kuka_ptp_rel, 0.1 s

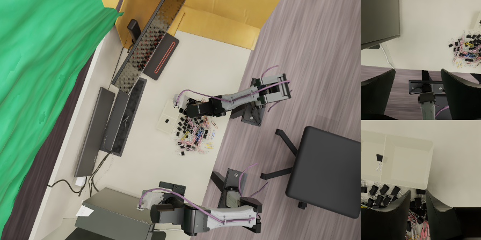R joints 28 87 37 3 18 20, 324 -99 41, 71 4 -70, 3 -100 -3, 28. L joints 11 87 110 -86 4 9, 282 279 310, 46 1 -89, 2 -100 0, 87. Camera 308 46 1461, 1 -6 -100, -96 -27 0

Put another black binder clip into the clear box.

R: PTP_REL {A1 -0.01, A2 0.67, A3 0.05, A4 0.35, A5 -0.02, A6 -0.05}
R: GRIP(27.2)
